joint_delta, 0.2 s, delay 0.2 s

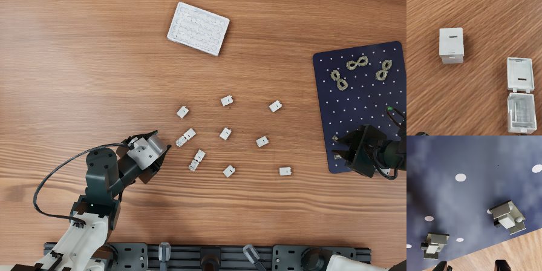R joints -24 103 59 -53 -23 87, 274 -299 33, 7 43 -90, -93 36 11, 24. L joints -8 89 12 36 32 23, 277 126 41, 57 -59 -57, -71 -70 1, 34. Camera 294 17 894, 0 1 -100, 2 -100 -1

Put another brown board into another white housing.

R565643708310590017501 L500500500500500500499
